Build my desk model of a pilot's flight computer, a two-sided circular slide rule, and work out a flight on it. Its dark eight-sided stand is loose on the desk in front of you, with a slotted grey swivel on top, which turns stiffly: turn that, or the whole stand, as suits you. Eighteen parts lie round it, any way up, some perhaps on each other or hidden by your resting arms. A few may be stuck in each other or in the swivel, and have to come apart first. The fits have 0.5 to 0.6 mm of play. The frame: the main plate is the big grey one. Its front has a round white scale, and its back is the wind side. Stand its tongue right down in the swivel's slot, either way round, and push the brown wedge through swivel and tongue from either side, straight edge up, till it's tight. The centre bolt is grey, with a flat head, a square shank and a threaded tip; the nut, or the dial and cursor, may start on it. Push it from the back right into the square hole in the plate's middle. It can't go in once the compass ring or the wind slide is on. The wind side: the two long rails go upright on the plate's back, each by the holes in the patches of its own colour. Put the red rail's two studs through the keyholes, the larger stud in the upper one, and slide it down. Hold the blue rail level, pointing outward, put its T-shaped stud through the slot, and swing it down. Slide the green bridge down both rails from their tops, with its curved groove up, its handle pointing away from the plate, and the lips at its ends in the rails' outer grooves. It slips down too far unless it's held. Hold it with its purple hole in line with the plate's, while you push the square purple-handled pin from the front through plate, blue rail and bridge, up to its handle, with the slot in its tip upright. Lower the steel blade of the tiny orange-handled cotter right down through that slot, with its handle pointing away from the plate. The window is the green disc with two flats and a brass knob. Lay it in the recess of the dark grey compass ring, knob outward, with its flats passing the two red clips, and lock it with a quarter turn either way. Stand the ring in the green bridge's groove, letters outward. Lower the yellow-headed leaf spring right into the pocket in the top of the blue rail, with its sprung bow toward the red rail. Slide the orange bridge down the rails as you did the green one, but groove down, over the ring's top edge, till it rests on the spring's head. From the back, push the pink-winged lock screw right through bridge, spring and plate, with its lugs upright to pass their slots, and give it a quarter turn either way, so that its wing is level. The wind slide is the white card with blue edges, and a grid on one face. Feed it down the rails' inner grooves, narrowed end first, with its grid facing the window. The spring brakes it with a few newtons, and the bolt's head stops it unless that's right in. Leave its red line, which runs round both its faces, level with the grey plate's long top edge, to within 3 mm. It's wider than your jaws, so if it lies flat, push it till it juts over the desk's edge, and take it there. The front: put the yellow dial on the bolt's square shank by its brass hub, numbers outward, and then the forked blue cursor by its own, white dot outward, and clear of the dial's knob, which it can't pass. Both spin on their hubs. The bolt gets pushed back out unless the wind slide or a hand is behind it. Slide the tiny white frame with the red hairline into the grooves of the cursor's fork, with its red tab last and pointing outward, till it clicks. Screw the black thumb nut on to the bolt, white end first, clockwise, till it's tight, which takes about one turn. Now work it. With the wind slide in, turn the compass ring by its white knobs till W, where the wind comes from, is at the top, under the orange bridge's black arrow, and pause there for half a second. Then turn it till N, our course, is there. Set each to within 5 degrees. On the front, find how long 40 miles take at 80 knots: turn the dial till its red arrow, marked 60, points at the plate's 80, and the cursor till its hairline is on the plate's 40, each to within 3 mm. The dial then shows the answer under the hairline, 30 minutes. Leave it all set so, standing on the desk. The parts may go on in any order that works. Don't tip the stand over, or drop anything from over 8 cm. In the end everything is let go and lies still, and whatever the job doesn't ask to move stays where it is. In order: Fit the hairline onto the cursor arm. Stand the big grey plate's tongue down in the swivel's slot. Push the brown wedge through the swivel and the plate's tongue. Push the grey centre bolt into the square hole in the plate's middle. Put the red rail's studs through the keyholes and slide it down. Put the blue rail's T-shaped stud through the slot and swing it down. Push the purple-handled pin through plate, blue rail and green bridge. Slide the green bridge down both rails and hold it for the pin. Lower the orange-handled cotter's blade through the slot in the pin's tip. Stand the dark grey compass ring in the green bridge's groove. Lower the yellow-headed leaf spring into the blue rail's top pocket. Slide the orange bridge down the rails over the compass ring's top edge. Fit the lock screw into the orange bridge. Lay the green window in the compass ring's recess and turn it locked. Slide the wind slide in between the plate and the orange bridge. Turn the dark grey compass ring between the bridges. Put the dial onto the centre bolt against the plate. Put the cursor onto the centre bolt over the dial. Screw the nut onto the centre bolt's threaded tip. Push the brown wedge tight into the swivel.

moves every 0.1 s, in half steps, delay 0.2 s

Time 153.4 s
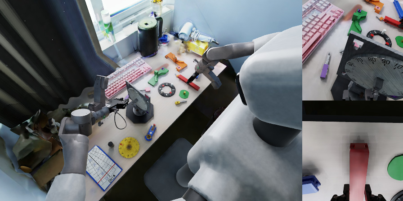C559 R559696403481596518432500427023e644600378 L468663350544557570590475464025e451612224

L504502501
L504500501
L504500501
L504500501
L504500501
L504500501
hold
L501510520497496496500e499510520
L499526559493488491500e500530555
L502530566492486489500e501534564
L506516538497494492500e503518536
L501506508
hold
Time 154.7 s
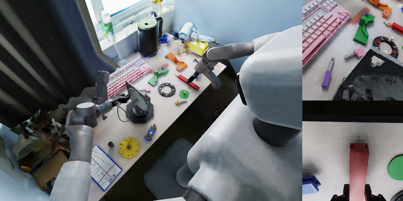C559 R559696403481596518432500427023e644600378 L469667360543557570590469471025e451616232

hold
hold
L503500504500500500474
L505500505500500500474
L507500509500500500487
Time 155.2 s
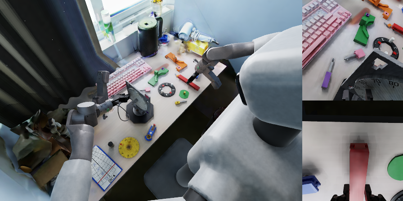C559 R559696403481596518432500427023e644600378 L469667360543557570590468471019e451617233

L510500511
L509500509
L505498505
L503498504
hold
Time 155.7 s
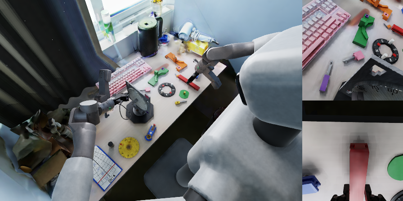C559 R559696403481596518432500427023e644600378 L470667362543557570590468471000e451617235

hold
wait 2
R500494500
R500486500
R500480502
R497476507
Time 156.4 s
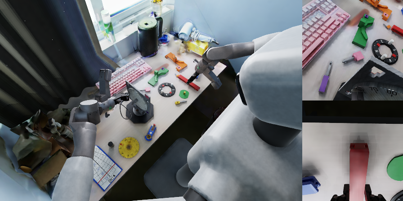C559 R560696403481597517431500427023e644600378 L471667362543557570590468471000e451617235

R495482507
R493488507
R495492507
R495492507
R495492507
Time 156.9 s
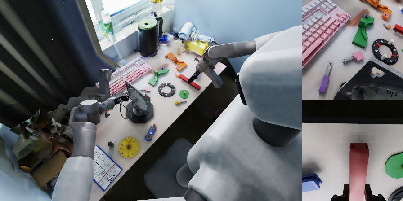C559 R560694402482597517432500427023e645599377 L471667362543557570590468471000e451617235

R495492507
R495492507
R495492507
R497496505
hold
R494496503498502500490e498500502
R482488501495510505490e495502505
R464476501492520511490e491504505
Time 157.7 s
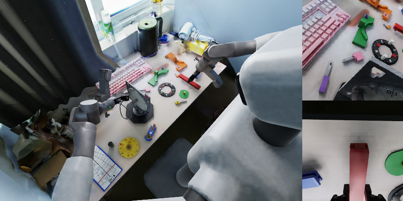C559 R560693403481597517431500427023e644599378 L471667362543557570590468471000e451617235

R452468501486528514490e487506508
R447462496480532515490e483508511
R444458492478532513490e481508511
R448458488475530512490e481508511
R453460485477526511490e483506509
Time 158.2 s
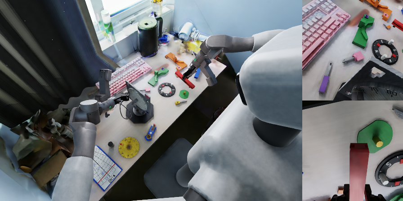C559 R550685401474596509418483446023e642600379 L471667362543557570590468471000e451617235

R464466489481520509490e489506506
R479478493488512504490e491504505
R492492499496506501490e496502503
hold
hold
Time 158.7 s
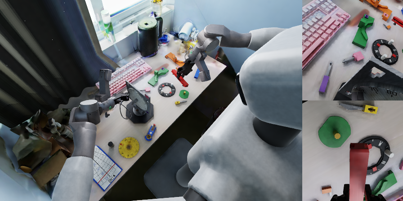C559 R541677397469595498411470465023e639602381 L471667362543557570590468471000e451617235

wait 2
R492502501496502503490e496502503
R476502500488508504490e483510509
R455502495481516505490e468520515
R430502488471524508490e450530519
R410502479459528510490e436538522
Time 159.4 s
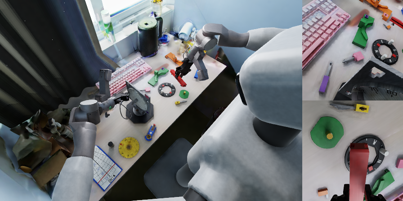C559 R537677397467594494410466471023e636603382 L471667362543557570590468471000e451617235

R397502471449532510490e424546519
R387496462440536507490e415552513
R380490453434536506490e410558505
R377484445428536507490e409560497
R382480441424534505490e411560487
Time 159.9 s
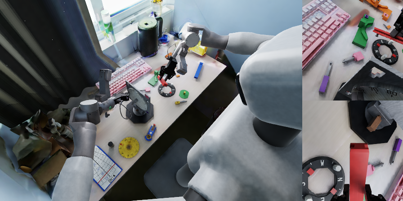C559 R512675389454582465411457516023e619614386 L471667362543557570590468471000e451617235

R394476441424528503490e416558480
R405474443425524501490e422552475
R418476451433520500490e431546472
R436478461443516500490e443538472
R453484473456510501490e458528478
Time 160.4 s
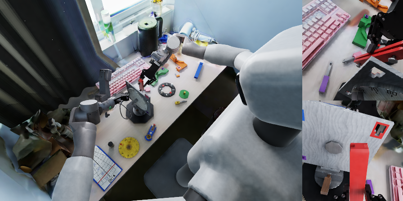C559 R482667374437541434424486564023e597628382 L471667362543557570590468471000e451617235

R473494484474506500490e474516486
R489500494490502499490e491506493
hold
hold
hold
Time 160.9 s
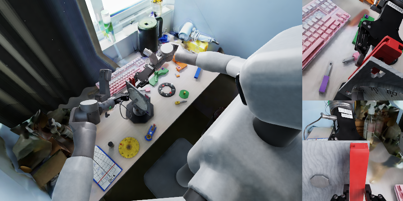C559 R476665370433526430428500569023e590632378 L471667362543557570590468471000e451617235

hold
R500498500
hold
R498498498
R495498497
R495500495
R495500495e503486510
R495500493e504484512
R495502495
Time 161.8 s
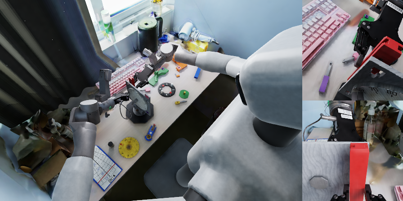C559 R475664369433525430428500569023e590632378 L471667362543557570590468471000e451617235

R497500496
R495498495
R495498495
R493500493
R495500495
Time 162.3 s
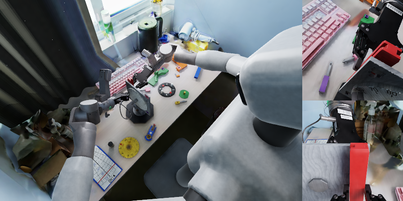C559 R474664368433526430428500569023e589630379 L471667362543557570590468471000e451617235

R495500497e501488508
Re503486510
hold
hold
hold
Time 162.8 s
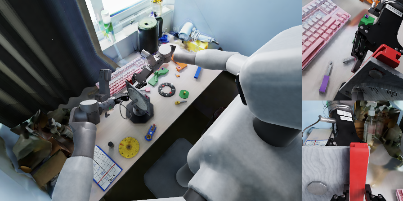C559 R473664367433526430428500569023e589629380 L470667362543557570590468471000e451617235

hold
R500502498
hold
R500504498
R500504498
R500506498
R502508500
R500508500
R500506500e499490506
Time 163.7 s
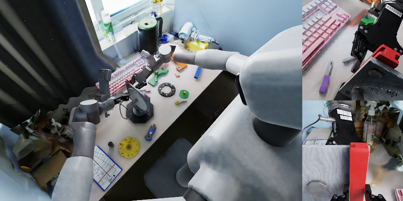C559 R473665367433526430428500569023e589629380 L470667362543557570590468471000e451617235

R502506498500502502490e503490508
R502506498
R502506498
R502506498499500496490
R502506498
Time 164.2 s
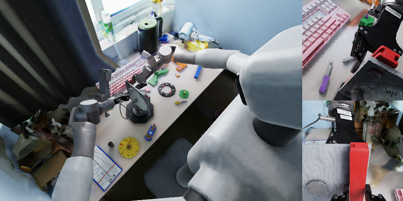C559 R473665367432525431428499570023e589627381 L470667362543557570590468471000e451617235

R502506498497500496490
R500506500
R498504500500500500490
R500504500e497490505
R500504498e499488506
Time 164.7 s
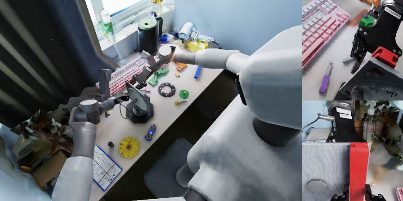C559 R473666367433525430428501570023e589627381 L470667362543557570590468471000e451617235

R500506500
R500506500
R500508500
R500508500
R500508500
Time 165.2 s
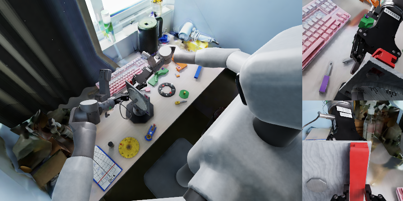C559 R473666367433525430428500570023e588626382 L470667362543557570590468471000e451617235

R500508500
R500506500
R500506500
R500504500
R500504500
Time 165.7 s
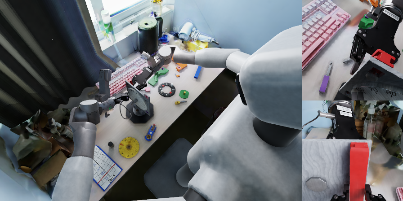C559 R473667367433525430428500570023e588626382 L470667362543557570590468471000e451617235

R500504500
R500504500
R500504500
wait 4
L497500496
L495500493
R500502500500500500514 L490500487500500500526
R500502500500500500508 L484500484498498500526
R500500500500500500506 L482500485498498502519
L484496486
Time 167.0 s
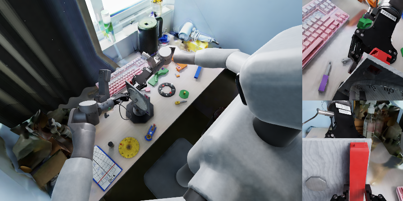C559 R473667367433525431428500570027e588626381 L470667361543557570590468470014e451617234

L484496488
L484498490
R502498502e499488506 L486498490
R505498503e499486508 L486496490
R505498505 L487496492
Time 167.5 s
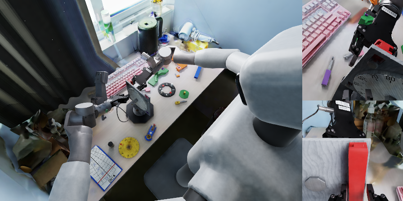C559 R473668367433525431428501570030e588626381 L468666358543557570590468471025e451616231

R503496506 L487498492
R503496504 L489498494
R505494505 L491498495
R505494507 L493498497
R505494507 L494500499
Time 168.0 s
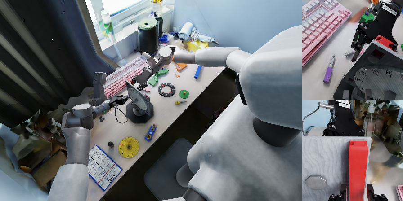C559 R474668368433525431428501570030e588625382 L466666356543557570590468471025e451615230

R505494507 L494500499
R507494509 L494500499
R507494509 L494500499
R503494506 L494500499
R503492506e499486506 L494500499
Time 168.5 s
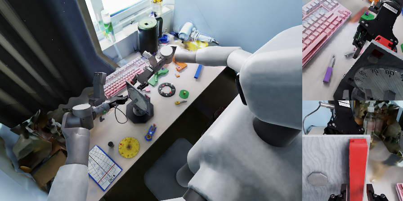C559 R475668369433525431428501570030e589624383 L466665356543557570590468471025e450615230

R505492507e499484508 L494500499
R505498507 L496502499
R503498504
R500496502
R500496502
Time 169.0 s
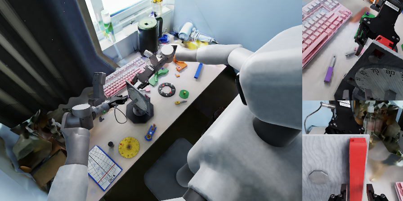C559 R476667370433525431428501570030e589622384 L466665356543557570590468471025e450615230

R500496502
R500496502
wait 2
R508504503504498499500e502496502
R528516514513494494500e515490508
R557530530525492488500e532480513
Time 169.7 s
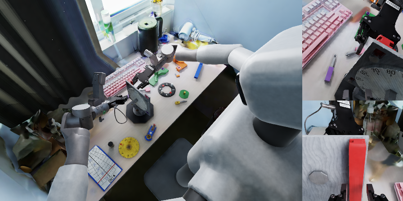C559 R477667370433526431428500570030e590622384 L466665356542557570590469471025e450615230

R584542548536490485500e551470519
R613552566543488479500e564460521
R635554581549486475500e575454517
R658552596552486470500e585452512
R673546604554488468500e592450505
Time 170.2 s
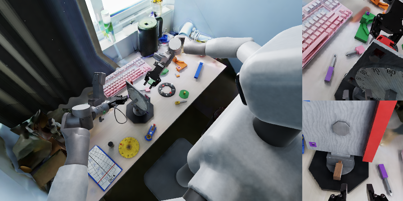C559 R498678381445555436421491560030e601615387 L466666356542557570590469471025e450615230

R682536607552490466500e596450496
R685524602549490464500e593454488
R680514595546492467500e590460481
R668504582540494470500e583466474
R650498569534496473500e573472471
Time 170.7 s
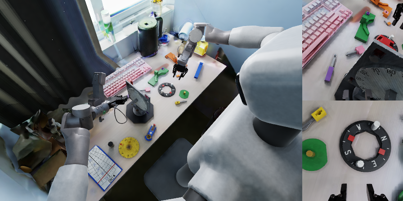C559 R544689408475591467411492545030e623604387 L466666356542557570590469471025e450615230

R621492551527498478500e559478473
R588492535520500485500e543484477
R551494519511500492500e526492486
R519496507e509498495
hold
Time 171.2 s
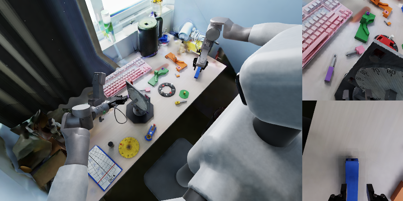C559 R576689422496600492409499541030e639598381 L466666356542557570590469471025e450615230

hold
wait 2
R500508498502500498504
R499514496
R497512496
R498512498
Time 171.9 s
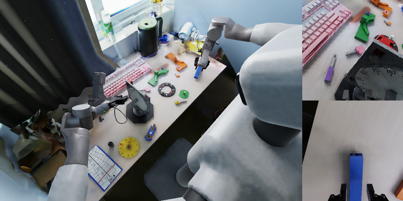C559 R577689423497600493409500541032e640597381 L466666356542557570590469471025e450615230

R498514498
R502514498
R502514498
R500512500
R500512500
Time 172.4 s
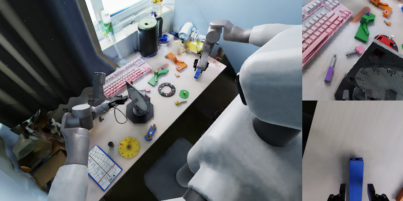C559 R577692422497600493409500541034e639598381 L466666356542557570590469471025e450615230

R500510500
R500508500
R500508500e495490505
R500510500e493490505
R499506504
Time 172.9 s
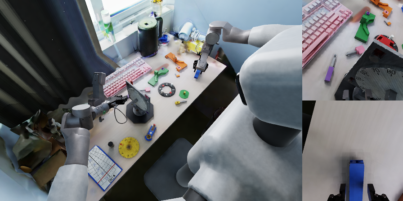C559 R577694421497600493409500541034e639598381 L466666356542557570590469471025e450615230

R499506504
R498508502
R500508500
R500510500
R500510500
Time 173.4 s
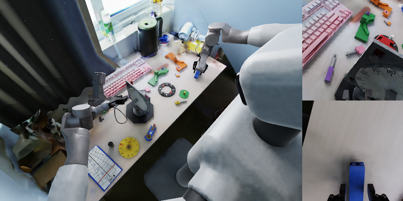C559 R576696422497600493409500541034e638597382 L466666356542557570590469471025e450615230

R500508500
R502504502500500500466
R502502502500500500466
R502502502500500500478
R500502502500502500478
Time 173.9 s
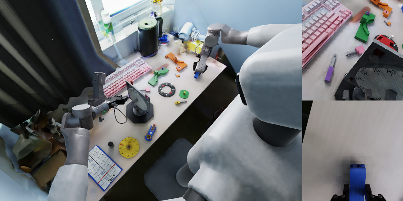C559 R576697421497600493409500541023e637598382 L466666356542557570590469471025e450615229

R500502502500502500478
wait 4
L513476480501510504500e498490486
L540436442500524512500e498472458
L547422432502526514500e499466450
L527452466503514508500e500480472
L509486491
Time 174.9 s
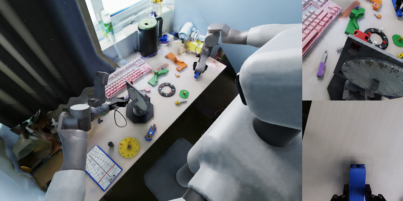C559 R576697422497600493409500541023e637598382 L470659349546560565588473462025e450612225

hold
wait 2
L533510493499510506500e500504502
L591530474498524514500e502514502
L613532469498528514500e504518501
L570516482499516506500e503512504
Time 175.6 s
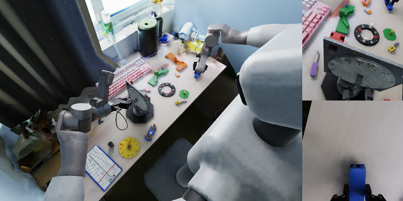C559 R576697422497600493409500541023e637598382 L476657344547563561587479455025e451610222

L520502497
hold
hold
hold
L505500503500500500475
L507500507500500500475
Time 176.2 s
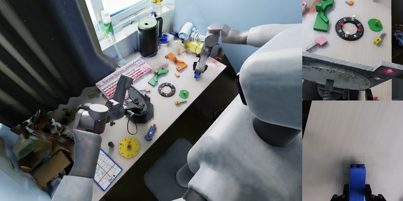C559 R576697422497600493409500541023e637598382 L488660341550566556583482447025e451612222

L511500508500502500487
L512498510
L507500509
L505500505
L505500503
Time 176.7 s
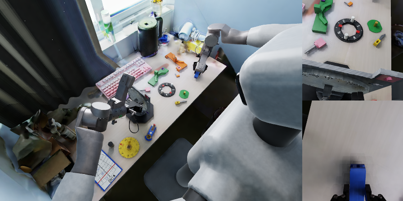C559 R576697422497600493409500541023e637598382 L489660343550566556583482447000e451613224

L502500502
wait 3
R502494500
R502486500
R500480500
R494476501
